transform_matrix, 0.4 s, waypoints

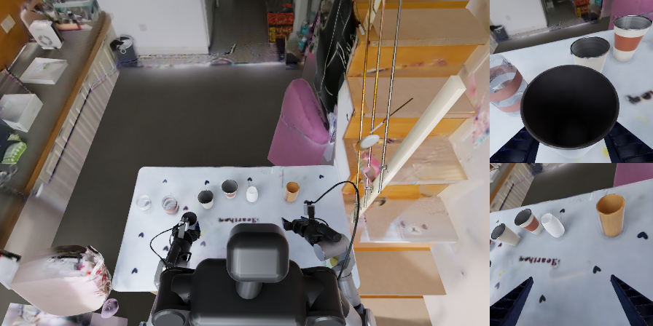R 360 -202 214, 70 38 -60, 19 -91 -36, 102. L 388 291 101, 91 -9 -40, -14 -98 -11, 68. Camera -125 -9 1427, 54 2 -84, 0 -100 -2
right matrix: 0.687 0.192 0.701 0.360 -0.135 -0.914 0.383 -0.202 0.714 -0.357 -0.602 0.214; gripper: 0.102
left matrix: 0.387 -0.143 0.911 0.388 -0.156 -0.984 -0.088 0.291 0.909 -0.108 -0.403 0.101; gripper: 0.068

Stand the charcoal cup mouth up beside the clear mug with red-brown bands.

right matrix: 0.686 0.193 0.701 0.359 -0.134 -0.914 0.382 -0.202 0.715 -0.357 -0.602 0.214; gripper: 0.103
left matrix: 0.368 0.254 0.895 0.383 0.076 -0.967 0.244 0.452 0.927 -0.022 -0.375 0.097; gripper: 0.027
